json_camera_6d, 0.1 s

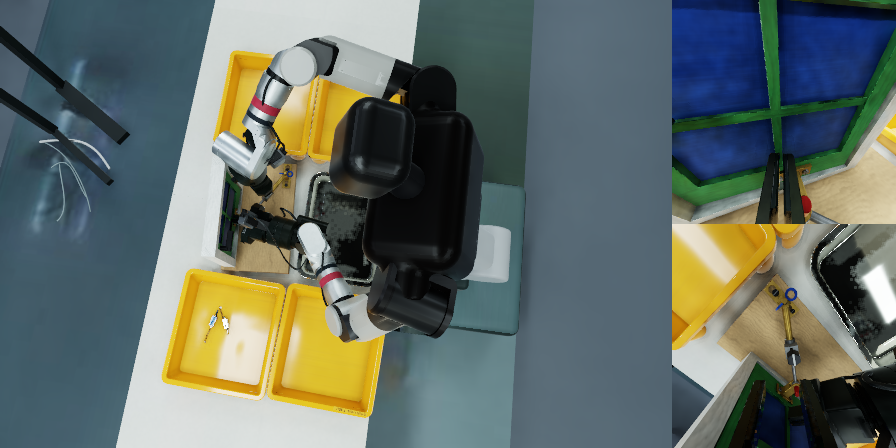R -225 -120 1335, 0 16 99, 65 75 -12, 30. L -301 -14 1372, -93 -26 25, 31 -93 19, 0. Camera 1457, 0 -20 -98
{"right": {"position": [-0.225, -0.120, 1.335], "rotation": [0.764, -0.637, 0.105, 0.645, 0.754, -0.125], "gripper": 0.030}, "left": {"position": [-0.301, -0.014, 1.372], "rotation": [-0.184, -0.253, -0.950, 0.313, -0.931, 0.187], "gripper": 0.000}}

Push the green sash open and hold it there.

{"right": {"position": [-0.225, -0.121, 1.335], "rotation": [0.764, -0.636, 0.105, 0.645, 0.754, -0.125], "gripper": 0.030}, "left": {"position": [-0.314, -0.012, 1.373], "rotation": [-0.181, -0.269, -0.946, 0.362, -0.913, 0.190], "gripper": 0.000}}
